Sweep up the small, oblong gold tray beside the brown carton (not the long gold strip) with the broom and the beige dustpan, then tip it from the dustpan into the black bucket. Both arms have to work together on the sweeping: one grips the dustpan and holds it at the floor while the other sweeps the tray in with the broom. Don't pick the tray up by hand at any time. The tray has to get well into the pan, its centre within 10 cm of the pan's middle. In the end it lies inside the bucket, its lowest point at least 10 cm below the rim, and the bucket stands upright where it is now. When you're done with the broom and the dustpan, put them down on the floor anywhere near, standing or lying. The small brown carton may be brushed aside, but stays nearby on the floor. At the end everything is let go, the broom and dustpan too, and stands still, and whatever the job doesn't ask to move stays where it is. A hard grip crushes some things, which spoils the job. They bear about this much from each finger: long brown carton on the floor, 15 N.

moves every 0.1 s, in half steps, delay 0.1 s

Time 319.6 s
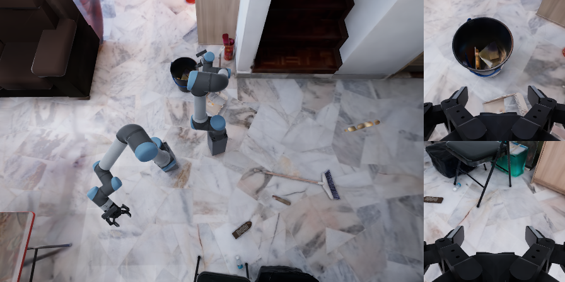C571 R357882237550564442424500435085 L474894563474587541584499554085

L481490515
L491498508
L496502505
L499502504
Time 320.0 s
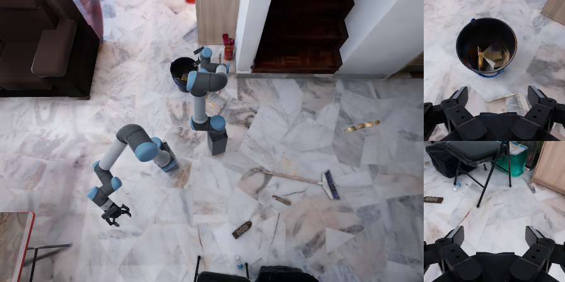C571 R357882237550564442424500435085 L471892564474588539583500556085

L499504504
hold
hold
hold
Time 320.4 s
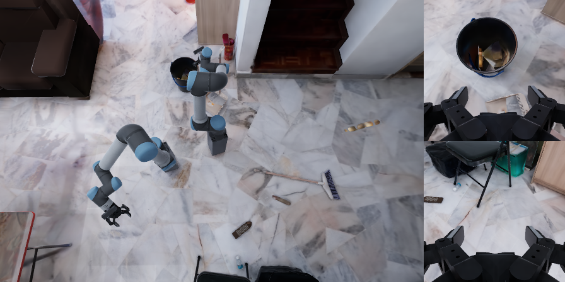C571 R357882237550564442424500435085 L471893565474589538583500556085

hold
hold
hold
hold
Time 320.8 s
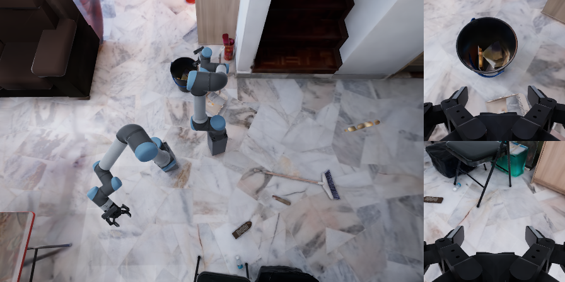C571 R357882237550564442424500435085 L471893565474588538583500556085

hold
hold
hold
hold
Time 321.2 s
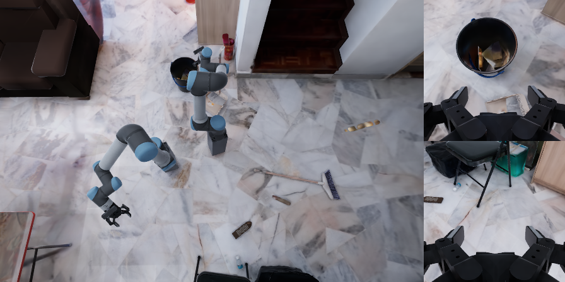C571 R357882237550564442424500435085 L471893565474588539583500556085

hold
hold
hold
hold
